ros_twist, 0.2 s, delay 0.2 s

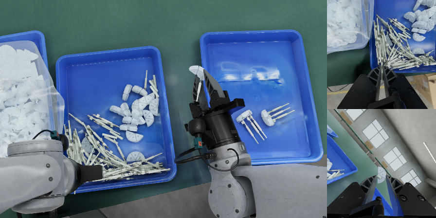R 458 -79 139, 98 20 9, 6 -64 76, 19. L 277 190 59, 18 1 -98, 6 -100 0, 3. Camera 105 15 887, 36 -2 -93, -5 -100 0

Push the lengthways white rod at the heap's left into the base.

right_twist: {linear: {x: 0.000, y: 0.000, z: 0.000}, angular: {x: 0.00, y: 0.00, z: 0.00}}
right_gripper: {position: 0.000}
left_twist: {linear: {x: -0.002, y: 0.001, z: 0.000}, angular: {x: 0.00, y: 0.00, z: 0.00}}
left_gripper: {position: 0.000}
